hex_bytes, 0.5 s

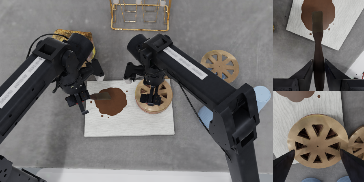R 53 777 323, 3 100 -4, 21 3 98, 81. L -177 704 270, -1 100 -2, 42 -1 -91, 20. Camera 856, -1 93 38, 100 1 0

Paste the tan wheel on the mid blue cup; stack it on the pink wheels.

5749656947F085E922110800800800800800800FFF
